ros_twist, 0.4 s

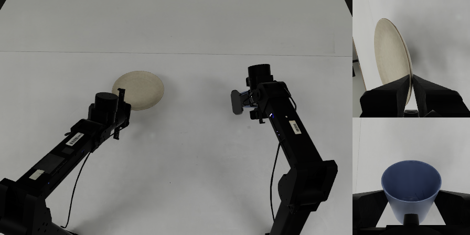R 494 -285 90, 53 -19 -83, -85 -13 -51, 67. L 444 162 88, 73 -23 -64, -61 19 -77, 5. Camera -44 -16 850, 51 1 -86, 2 -100 0

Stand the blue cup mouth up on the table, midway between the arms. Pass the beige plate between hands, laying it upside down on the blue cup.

right_twist: {linear: {x: 0.023, y: 0.253, z: 0.011}, angular: {x: -1.00, y: -0.17, z: 0.91}}
right_gripper: {position: 0.027}
left_twist: {linear: {x: -0.131, y: 0.099, z: 0.103}, angular: {x: 0.19, y: -0.27, z: 0.00}}
left_gripper: {position: 0.000}
